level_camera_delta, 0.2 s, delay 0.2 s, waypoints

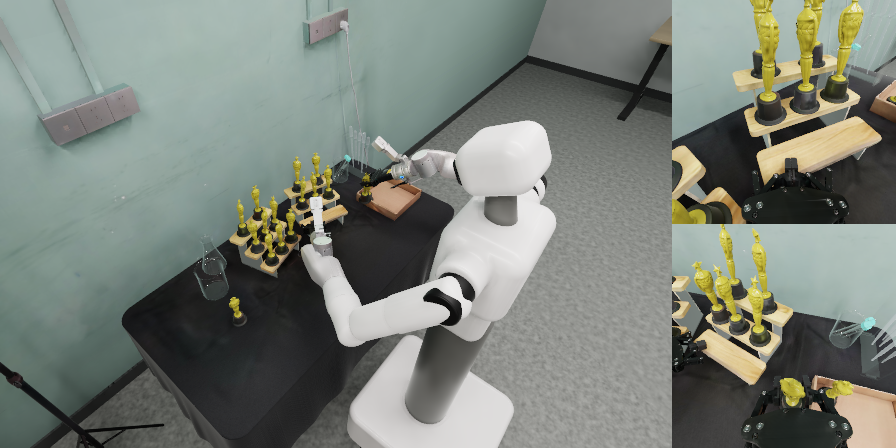R 118 939 1220, -75 56 37, 43 -3 90, 29. L -84 1045 1091, -19 37 91, 98 0 20, 0. Camera 1115, 0 69 72, 100 0 0

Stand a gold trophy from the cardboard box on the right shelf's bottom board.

R392482430500499504471 L500500500500500499500
